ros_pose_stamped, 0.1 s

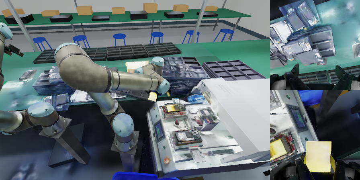R 327 -417 883, -1 0 -100, 14 99 0, 60. L 252 542 1182, 49 1 -87, -2 100 0, 88. Camera -339 -409 1566, 71 15 -69, 20 -98 -1
right_pose: {position: {x: 0.3275, y: -0.4172, z: 0.8828}, orientation: {x: -0.071, y: -0.997, z: -0.001, w: 0.003}}
right_gripper: {position: 0.0599}
left_pose: {position: {x: 0.2519, y: 0.5421, z: 1.1818}, orientation: {x: -0.009, y: 0.968, z: 0.002, w: 0.252}}
left_gripper: {position: 0.0876}

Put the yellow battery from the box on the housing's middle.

right_pose: {position: {x: 0.2733, y: -0.4731, z: 0.8805}, orientation: {x: -0.219, y: -0.976, z: 0.003, w: 0.002}}
right_gripper: {position: 0.0459}
left_pose: {position: {x: 0.2517, y: 0.5421, z: 1.1816}, orientation: {x: -0.008, y: 0.968, z: 0.002, w: 0.252}}
